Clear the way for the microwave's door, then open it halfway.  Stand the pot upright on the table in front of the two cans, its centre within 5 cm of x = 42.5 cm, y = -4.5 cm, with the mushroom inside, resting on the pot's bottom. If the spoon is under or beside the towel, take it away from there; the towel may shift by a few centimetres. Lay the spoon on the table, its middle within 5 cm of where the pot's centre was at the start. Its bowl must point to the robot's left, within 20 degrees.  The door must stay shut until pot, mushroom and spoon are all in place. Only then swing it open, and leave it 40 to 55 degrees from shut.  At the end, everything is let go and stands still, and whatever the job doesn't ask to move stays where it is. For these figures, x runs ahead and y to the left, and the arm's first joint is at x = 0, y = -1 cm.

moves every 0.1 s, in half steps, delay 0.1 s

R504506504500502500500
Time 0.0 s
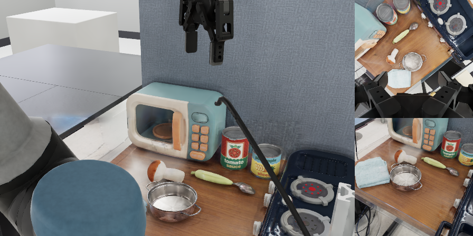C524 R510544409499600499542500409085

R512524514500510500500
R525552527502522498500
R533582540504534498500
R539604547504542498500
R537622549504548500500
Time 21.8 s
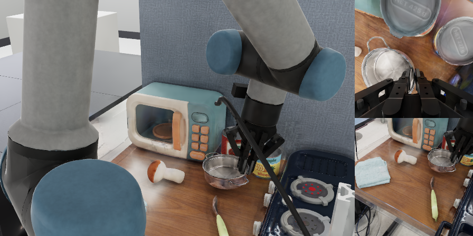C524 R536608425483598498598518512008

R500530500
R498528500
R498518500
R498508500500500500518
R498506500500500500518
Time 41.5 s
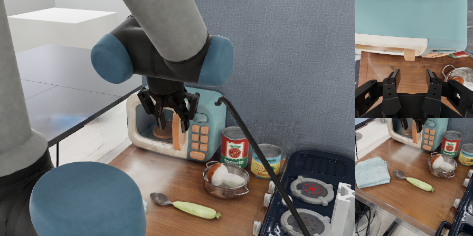C524 R497592444512595527593498464045

R494500501
hold
hold
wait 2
R500506504
R501508506
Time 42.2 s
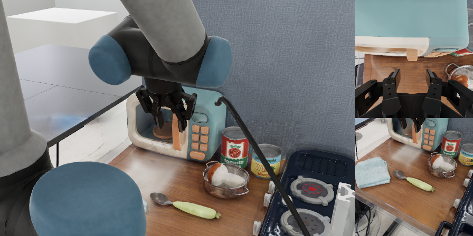C524 R496592444512595529592500461045

R505514513
R506516515
R508520519
R508520519
R508520519
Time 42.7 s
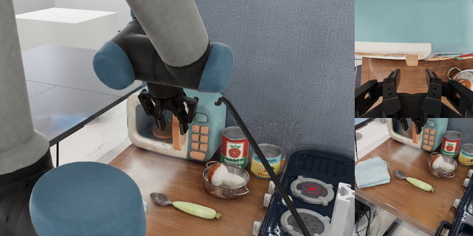C524 R497595447512595529592500461045

R508518519
R504514515
R503510510
R502504504500502500487
R502502502500502500487
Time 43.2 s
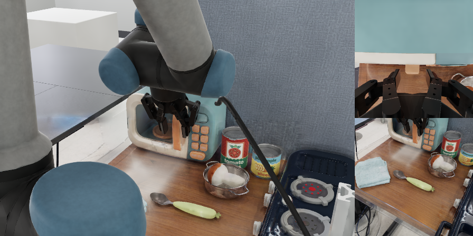C524 R498598450512595529592501461044

R502500502500502500477
R500500502500500500488
R500500500498500500478
R498502498498502500488
R500502498500502500482
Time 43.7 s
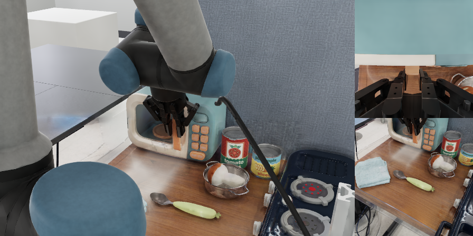C524 R498598450512595529592500460018

R498502498500502500482
R497502494500504500482
R493502489498510500490
R488502482500516500490
R483502476500522500490
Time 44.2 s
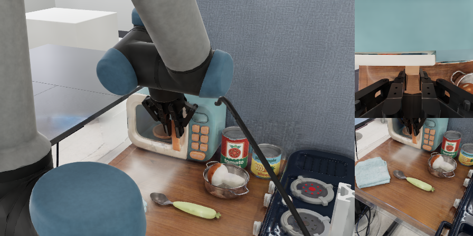C524 R497598449514595528589500455018

R477500473500524500490
R477500473500526500490
R484500482500516500490
R484502482500516500490
R480500482498518500490
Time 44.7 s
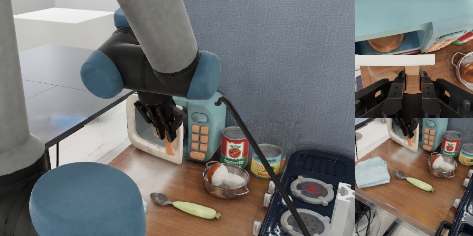C524 R493598445518595526582500442018

R482500482500518500490
R482500484500518500490
R478502481500520500490
R482500486500516500490
R480500485500516500490
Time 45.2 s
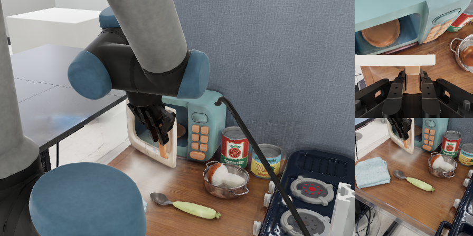C524 R489598441522595523572500431018

R478500485500518502490
R480500485500518502490
R479500487500518500490
R478500485500520500490
R479500487500516500490
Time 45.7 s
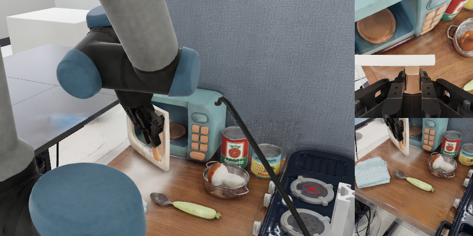C524 R484598438524595520562500422018

R479500489500516500490
R475500489500518500490
R479500489500518500490
R479500491500518500490
R477500493500520500490
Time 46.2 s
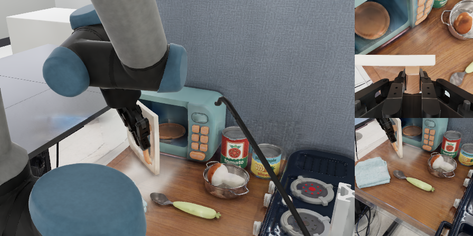C524 R480598436527595516551500414018

R479500493500516500490
R479500493500516500490
R474500495500518500490
R476500495500518500490
R484500498500512500490
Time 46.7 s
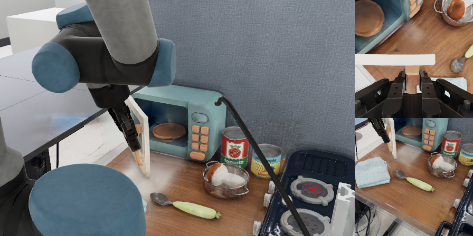C524 R474598434529595512538500407018

R490500499498508500490
R492500499498506500514
R496500500500504500508
R498500500500502500526
R498502500500502500518
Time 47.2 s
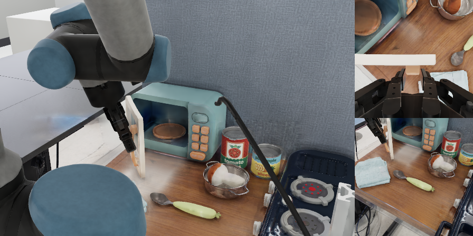C524 R472598434530595510532500405029

R496500498500500500515
R496496498
R487484494
R477474493
R467456490
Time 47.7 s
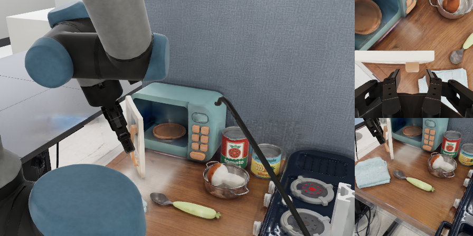C524 R471597434529595510532500405044

R465444488
R471432491500500500522
R477430493500500500522
R482424496500500500539
R485422494502500500526
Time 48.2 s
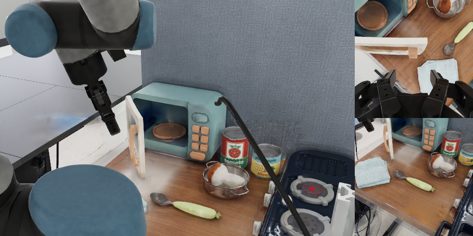C524 R464584431529595510533500405064

R492448497502500500516
R496476500
hold
hold
hold
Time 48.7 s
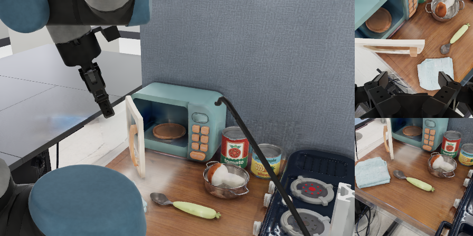C524 R463576431529595510533500406085

hold
hold
hold
hold
hold
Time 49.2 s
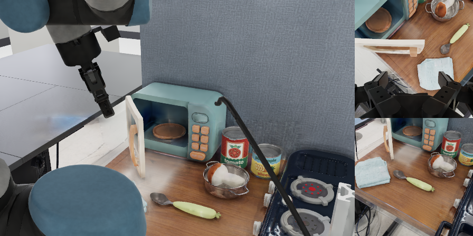C524 R463576431529595510533500405085

hold
hold
hold
hold
hold
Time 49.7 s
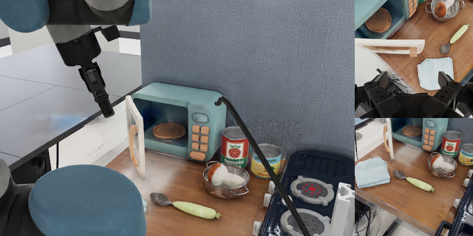C524 R463576431529595510533500405085

done
